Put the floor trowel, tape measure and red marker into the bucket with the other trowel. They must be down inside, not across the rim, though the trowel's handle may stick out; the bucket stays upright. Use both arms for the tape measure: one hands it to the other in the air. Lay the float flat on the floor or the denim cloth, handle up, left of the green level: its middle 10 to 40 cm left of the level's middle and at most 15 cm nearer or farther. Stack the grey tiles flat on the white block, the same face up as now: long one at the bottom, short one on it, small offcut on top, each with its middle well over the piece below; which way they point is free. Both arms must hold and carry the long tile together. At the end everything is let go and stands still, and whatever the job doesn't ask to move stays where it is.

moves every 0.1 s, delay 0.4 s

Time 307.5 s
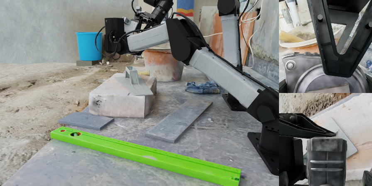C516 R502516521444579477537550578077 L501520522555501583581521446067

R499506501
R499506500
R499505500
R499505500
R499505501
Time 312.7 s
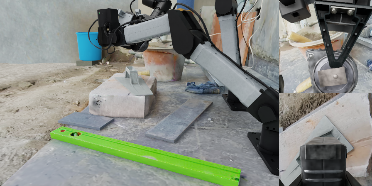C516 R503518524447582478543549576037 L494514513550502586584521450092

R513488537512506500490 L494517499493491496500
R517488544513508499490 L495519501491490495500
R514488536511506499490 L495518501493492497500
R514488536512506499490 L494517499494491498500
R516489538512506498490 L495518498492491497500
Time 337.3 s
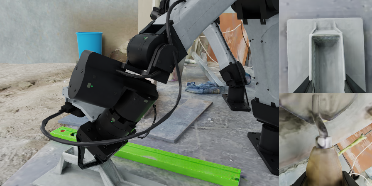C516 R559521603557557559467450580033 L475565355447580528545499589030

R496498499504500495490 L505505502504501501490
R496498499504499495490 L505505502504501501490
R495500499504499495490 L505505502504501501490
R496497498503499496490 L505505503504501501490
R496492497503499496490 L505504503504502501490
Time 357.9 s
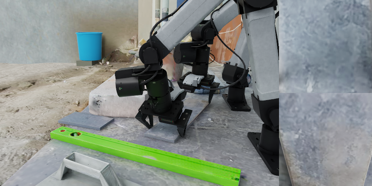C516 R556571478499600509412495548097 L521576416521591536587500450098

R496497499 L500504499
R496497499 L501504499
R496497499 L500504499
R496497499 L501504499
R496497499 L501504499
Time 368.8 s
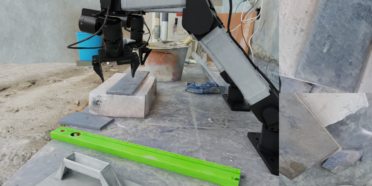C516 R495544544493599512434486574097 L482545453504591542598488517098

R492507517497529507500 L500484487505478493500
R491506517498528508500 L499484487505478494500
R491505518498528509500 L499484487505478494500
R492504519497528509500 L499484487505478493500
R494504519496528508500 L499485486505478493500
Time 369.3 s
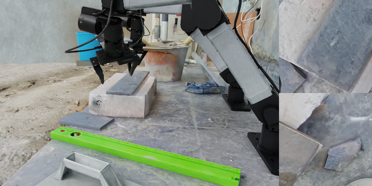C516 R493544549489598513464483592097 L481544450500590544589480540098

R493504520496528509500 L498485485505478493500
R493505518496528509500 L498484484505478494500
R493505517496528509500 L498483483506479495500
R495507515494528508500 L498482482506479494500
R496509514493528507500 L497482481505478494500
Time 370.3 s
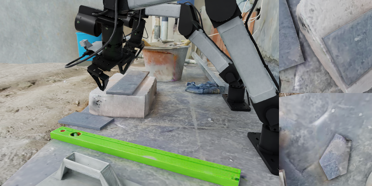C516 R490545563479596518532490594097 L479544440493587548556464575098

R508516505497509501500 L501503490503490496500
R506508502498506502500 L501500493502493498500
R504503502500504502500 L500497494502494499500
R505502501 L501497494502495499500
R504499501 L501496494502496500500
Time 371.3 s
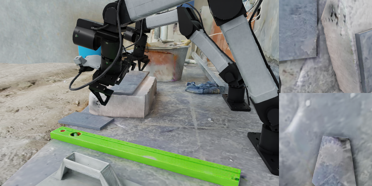C516 R494563570481597514556499583097 L478553434491587548534458584098

R501488500 L499491495502497501500
R501488500 L500491495502497500500
R501488500 L500490496502497501500
R500489500 L499489496502497501500
R500494500 L500489496501497501500
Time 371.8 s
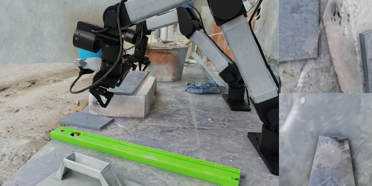C516 R494565570481597513556500583097 L478555434491587548533457584098

L499488496501497501500
R501503499 L499488496501498501500
R501503499 L499488496
R501502500 L499488496
L499488496501497501500
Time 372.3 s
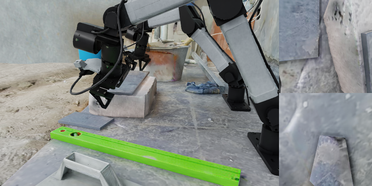C516 R494561570479596515556499583097 L478555434491587548533457584098

L499488496501497501500
L499488496
L499488496
L499488496
L499489497
L499492499
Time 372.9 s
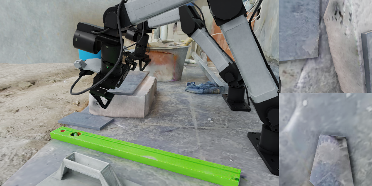C516 R495562570479597515556499583097 L478555434491587548533457584098

L499496500
hold
hold
L499498500
hold
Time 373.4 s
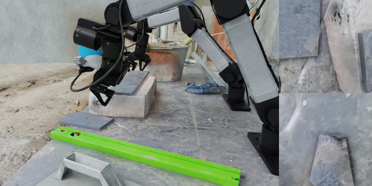C516 R495562570479597515557499582097 L478553433489587548531457585098

L499498500
hold
L499498500501500500460
L499498500501500500460
L499498501501501501460
L499498501501501501460
L499498502500501501460
L499499501500501501479
L499499501
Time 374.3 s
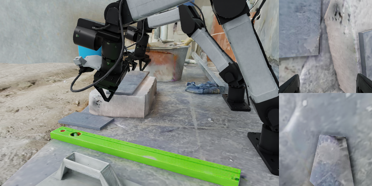C516 R495562570479597515557499582097 L478553433489587549531456585052

L499498501
L499499501
L499498501
L499501501500501500500
L499504501
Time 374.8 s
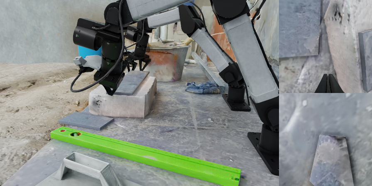C516 R495562570479597515557499582097 L478553433489587549531456585002

L499517507500501499500
L500529513500501498500
L504543519499501496500
L510553520498500493500
L512555520497501492500
L512548513497500492500
L509543509497500493500
L507540508497500495500
L508541509496501495500
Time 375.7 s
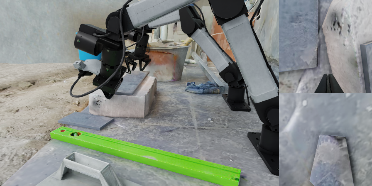C516 R495562570479597515557499582097 L476558437486585550532456584002

L510539507496501494500
L509536506496501494500
L508534505496500495500
L507535505497501496500
L509534504496501495500
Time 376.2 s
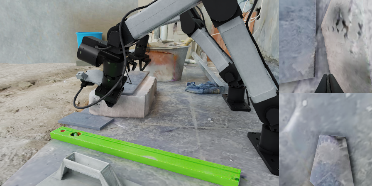C516 R495562570479597515557499582097 L477565440487585551531455584002

L509535504496501495500
L509534505496501496500
L509533504496501495500
L510531503496501495500
L509529502496501495500
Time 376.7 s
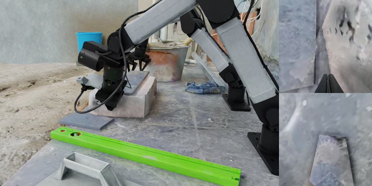C516 R495562570479597515557499582097 L476568442486585551531455584002

L509527501496501495500
L509527501496501495500
L509527501496501495500
L509527502496501495500
L509527502496501495500
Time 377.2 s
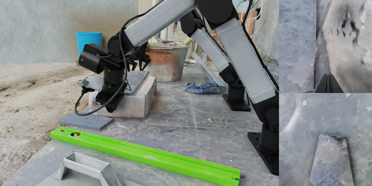C516 R495562570479597515557499582097 L476570442486585551531455584002

L509527501496501495500
L509527502496501495500
L509527502496501495500
L509527501496501495500
L509527502496501495500
L509527502496501495500
L509527501496501495500
L509527501496501495500
L509527502496501495500
L509527502496501495500
L509527502496501495500
L509527502496501495500
L509527501496502495500
L508522501497501496500
L504513500
L501506500
L501505500
L502505500
L502505500
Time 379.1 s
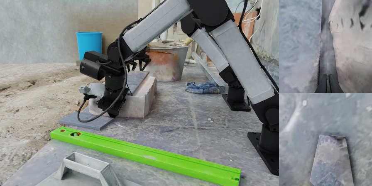C516 R495562570479597515557499582097 L478575443490586549530455584002

L501505500
L501505500
L501505500
L501505500
L501505500
L502505500
L502505500
L502504500
L501503500
L501503500
L501507499
L501512498
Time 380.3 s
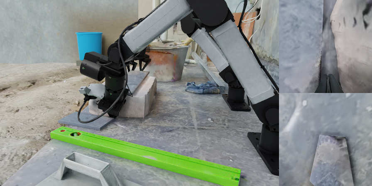C516 R495562570479597515557499582097 L478576443490587549530456585002

L500511491
L501511484
L502511485
L501511482
L500511479498500498500
L499510478497500498500
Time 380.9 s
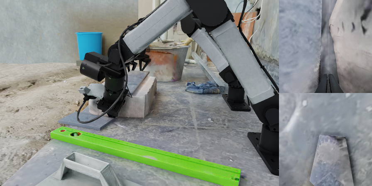C516 R495562570479597515557499582097 L478576443488586550531456584002

L499510477497500498505
L499510477497500498505
L498509477496499498500
L498510477496499498500
L498509480496499499500
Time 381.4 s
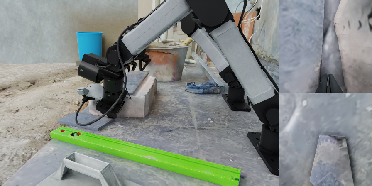C516 R495562570479597515557499582097 L477576441489585552532454582001

L498509482496498499500
L499510484495498499500
L500510484495498498500
L500510484495498498500
L500510484495498498500
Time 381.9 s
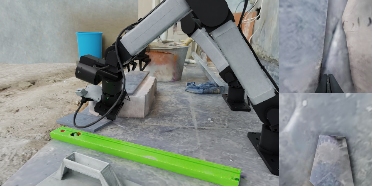C516 R495562570479597515557499582097 L477576439490584553533453582002

L500510484495498498500
L500510484495498498500
L499510481495498498500
L498510478495498498500
L497509478495498499500
L497509477495498499500
L496509476495498499500
L497510477495498499500
L497510479495498499500
L498510481495498499500
L499510482495498498500
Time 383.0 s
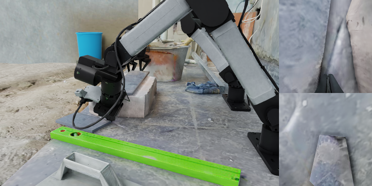C516 R495562570479597515557499582097 L476576437490584553533452582002

L499510482495498498500
L498510483495498498500
L498509483495498498500
L498510483495498498500
L498509483495498499500
L498509483495498499500
L498510483495498498500
L498501492498499500500
L497493501501500502500
L498487501
L498481501
L497472501
L495462502500499504500
L484462501497502509500
L475462500493504514500
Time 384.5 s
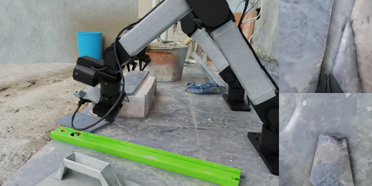C516 R495562570479597515557499582097 L476576436490584553533452581002

L466466498490507519500
L465474495488509520500
L464480492486511520500
L466486491485511518500
L475491493488509513500
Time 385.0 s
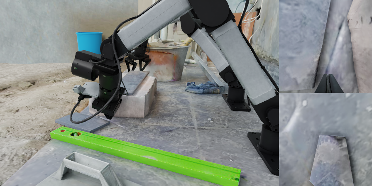C516 R495562570479597515557499582097 L475572435490587548534457584002

L479490494489508512500
L481486495491507511500
L480483496492506511500
L481483497493506510500
L484486497494505508500
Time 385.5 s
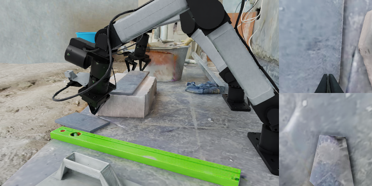C516 R495562570479597515557499582097 L464568433477590537549478584002

L486490498494505508500
L487493498495505507500
L486494498495505508500
L486493499496504508500
L489492500497503506500
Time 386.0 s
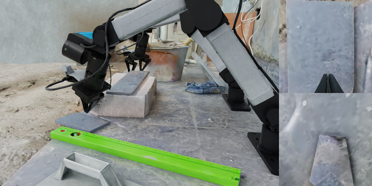C516 R495562570479597515557499582097 L459566431471591530555490583002

L493492501498502504500
L494492501499502503500
L494492502500502503500
L494491501500502503500
L494491501500501503500
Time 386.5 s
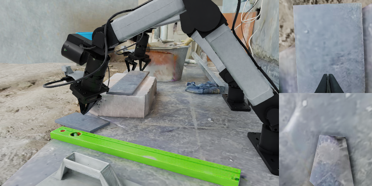C516 R495562570479597515557499582097 L457567430467591527558497581002

L494492501500501503500
L494492501500501503500
L494491501500501503500
L494492501500501503500
L494491501500501503500
L494492501500501503500
L494491501500501503500
L494492501500501503500
L494491502500501503500
L494491501500501503500
L494491501500501503500
L494491502500501503500
L494492502500501503500
L494491502500501503500
L494491502500501503500
L494491501500501503500
L494491502500501503500
L494491502500501503500
L494492501500501503500
R500500500499500500482 L495492502501501504540
R500500500500500500482 L497493502501500504540
R504505499499501499491 L501496501501500504540
R509512498 L506496501501499504540
R512516498 L505491501501498505540
R516518496498502497500 L504483501501498505525
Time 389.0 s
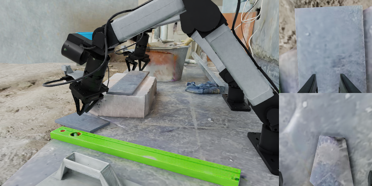C516 R494561570479596516557499582084 L456567430465590526558499581033

R515511496498501498500 L500474501502498507510
R512505496 L497471501502498508500
R510500496 L498472501502498507500
R508499496 L499475501502498506500
R506498496500501501500 L500477501502498507500
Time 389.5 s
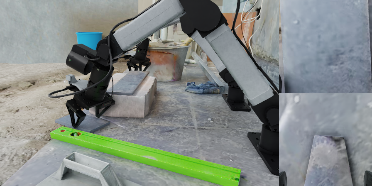C516 R496567571480597515558500582079 L459574430466590526558499581096

R505498496 L500476501502498507500
R506496496 L499475501502498506500
R505494496 L497474501502499505500
R505493496 L496473501502499506500
R505492496 L496474501502499506500
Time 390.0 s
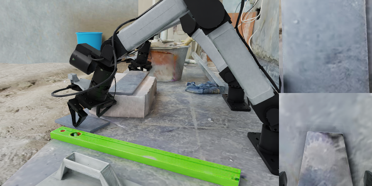C516 R498571571481597514559500581079 L460574431463589526557500582097

R505492496 L496474501502499505500
R505492496 L496474501502499505500
R505492496 L496474501502499505500
R505492496 L496474501502499505500
R505492497 L495474501501500505500
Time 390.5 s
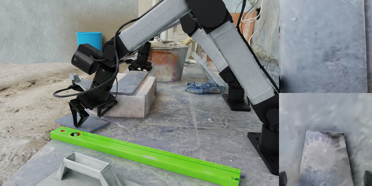C516 R498572571481597514559500581079 L460574431462589526556500583097

R505492497 L496474501501500505500
R503492498 L496476501501500505500
R503495497 L496480501501500504500
R503496497 L497482501501500504500
R503496497 L497482501501500504500
R502496497 L497482501501500504500
R503496497 L497482501501500503500
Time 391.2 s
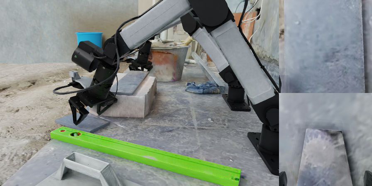C516 R498571571481597515559500581079 L460572431461588526556500583097

R503496497 L497483501501500503500
R502496497 L497485501501500503500
R502495497 L498488501
R502495497 L498488500
R502495497 L498488500
R502495497 L498489500
R502495497 L498489500
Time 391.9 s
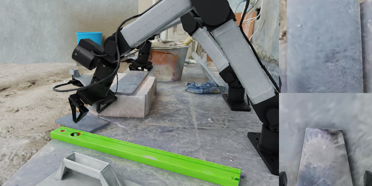C516 R499571571481597514559500581079 L460570431460588527556500583097

R502496498 L498489500
R501498499 L498489500
L498489500
L498489500
L498491500
L499494500
L499498500
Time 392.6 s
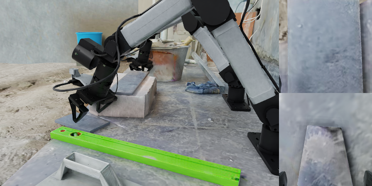C516 R499570570480597515559500581079 L460570431460587527556501583097

hold
hold
R500503500 L499505500
R500506500 L499512500
R500508500 L499518500500499500500
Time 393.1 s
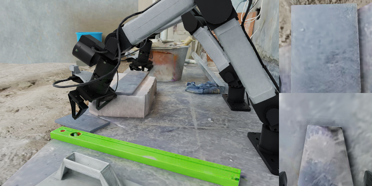C516 R499570570480597514559500581079 L459568431458587527556501583097

R501509499 L502524499
R501507499 L504525498499499497500
R501507499 L505527498499499496500
R500507500 L504528499499499496500
R500508500 L505530499499499496500
R501507499 L505529499499500495500
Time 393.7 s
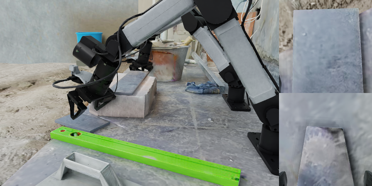C516 R499572570480597515559500581079 L458568431455585528556502583097

R501508499 L504531499498500493500
R501510499 L502532500498500493500
R501510500 L501531500498500493500
R501510499 L499524500497500492500
R501510499 L497517501497500492500
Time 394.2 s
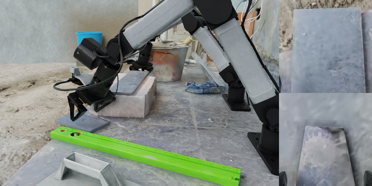C516 R499573570479597515559500581079 L458570431454584528555502583097

R501510499 L495514502498500495500
R501508499 L495515502499500497500
R501508499 L498518501499500496500
R501508499 L499519501499500496500
R501508499 L499518501499500496500
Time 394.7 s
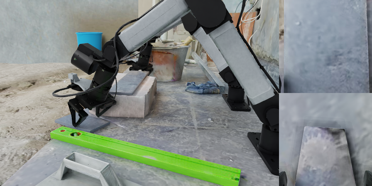C516 R499574570479597515559500581079 L459573431460588526555500583097

R501508499 L499518501499500497500
R501508499 L499517501499500497500
R501508499 L499518501499500497500
R501507499 L499518501499500497500
R501507499 L499518501499500497500
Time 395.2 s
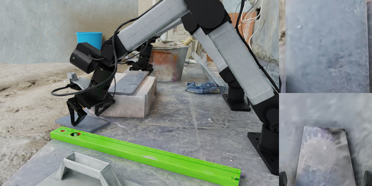C516 R499574570479597515559500581079 L458573431461588526555500583097

R501507499 L499518501499500497500
R501507499 L499518501499500497500
R501507499 L499515501
R501507499 L498507501
R501507499 L499504500
R501507499 L500504500
R501507499 L500504500
R501507499 L500504500
R500505500 L500504500
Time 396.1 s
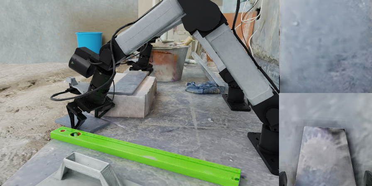C516 R499574570479597515559500581079 L458577431462589525555500583097

R500503500 L500504500
L500504500
L501504500
L501504500
R499498501 L501504500
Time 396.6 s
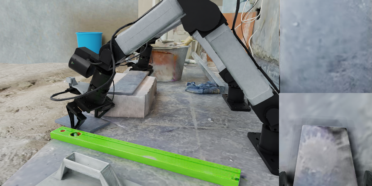C516 R499576570480597514559500581079 L458577431462589525555500583097

R499498501501499500460 L501504500500500499460
R499498501501499500460 L501504500500500499460
R499498500501499500460 L502504499500500499460
R499498500501499500460 L502504499500500499460
R499498501501499500460 L502504499500500499460
R494484505503499503490 L497492501500500502490
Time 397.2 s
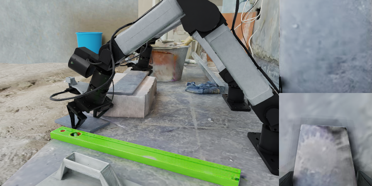C516 R499576570480597514559500581064 L457577431462589525555500583090

R489470509506499506490 L491481502501500505490
R487461510507499507490 L489470502502500506490
R484452511508499508490 L487460502502500507490
R484449509508499508490 L486446500502500508490
R486450506507499507490 L486434498502500508490
R489456504506499506490 L486439498503500509490
R489455505507499507490 L485431497502499512490
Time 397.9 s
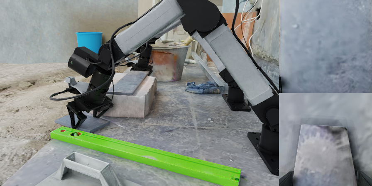C516 R499575570480597515559500581064 L457576431462589525555500584090

R488454505507499507490 L488424495501498513490
R489456504507499507490 L488429495501499514490
R487453504508499507490 L486419494501498516490
R488456503507499507490 L489427495501499515490
R488456503507499507490 L490434496502499514490
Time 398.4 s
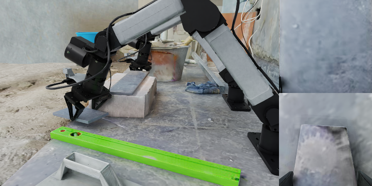C516 R498571571479596516559500581064 L457569431465591523555500584090

R486454503508498507490 L492428498502499515490
R484452503509497506490 L494419500502500515490
R484453503508497507490 L493422500502500516490
R485458502508497506490 L492428500503500516490
R486460500508496505490 L495425501503500516490
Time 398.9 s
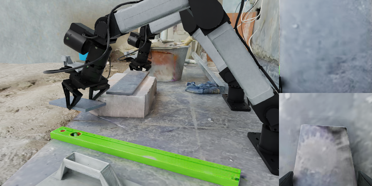C516 R497570572478596516559500581064 L455560430461590520553504585090

R487461500507496505490 L497434502503500513490
R482460501509494505490 L502438517504504511490
R480460501510492505490 L506442531506507510490
R478461500510491504490 L508447540507509509490
R481461497509490504490 L512453544508510507490
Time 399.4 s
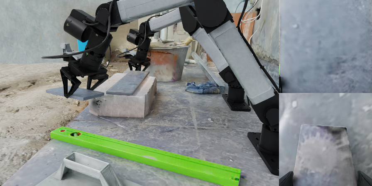C516 R495566572476596517559500581064 L454551429458588519552507585090

R483460495508490504490 L515458544508510505490
R486461493507490503490 L517464543507510504490
R487464494507492504490 L512469532506508504490
R487463493507492505490 L513474532506508503490
R490460490506492505490 L516477533505508502490
